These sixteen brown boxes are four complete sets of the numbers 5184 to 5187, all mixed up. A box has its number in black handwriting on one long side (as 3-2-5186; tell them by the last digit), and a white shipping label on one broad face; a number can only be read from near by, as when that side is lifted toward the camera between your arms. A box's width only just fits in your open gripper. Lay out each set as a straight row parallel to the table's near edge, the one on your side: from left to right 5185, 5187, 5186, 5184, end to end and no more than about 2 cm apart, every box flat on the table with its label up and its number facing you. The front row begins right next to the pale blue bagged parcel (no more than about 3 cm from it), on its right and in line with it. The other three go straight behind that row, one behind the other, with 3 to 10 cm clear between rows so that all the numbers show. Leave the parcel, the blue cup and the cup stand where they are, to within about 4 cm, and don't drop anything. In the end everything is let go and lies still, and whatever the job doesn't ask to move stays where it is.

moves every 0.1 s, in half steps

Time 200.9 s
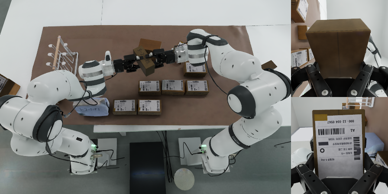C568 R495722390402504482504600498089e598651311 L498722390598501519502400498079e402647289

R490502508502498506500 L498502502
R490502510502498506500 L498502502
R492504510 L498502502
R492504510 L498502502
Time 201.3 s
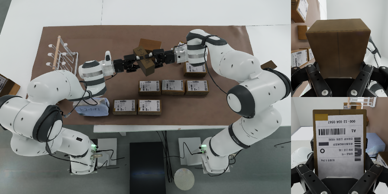C568 R494722390402502482502600499089e597651311 L498722390598501519502400498079e402647289

R496504510 L498502502
R496502508 L498502502
R498500504 L498502502
L498502502
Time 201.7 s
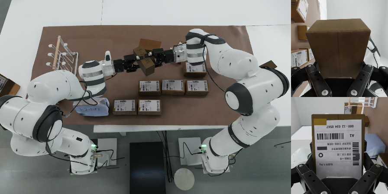C568 R493722391402501481501600499089e597652314 L498722390598501519502400498079e402647289

hold
L498504502
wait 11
R502500496500500498460
R500500496500500498460
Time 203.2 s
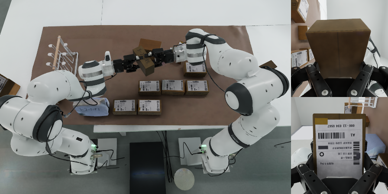C568 R493722391402501481501600499087e597652314 L497722391598501519501400499079e402647289

R500500496500500498460
R500500496500500498460
R500500496500500498460
R500500496500500498460
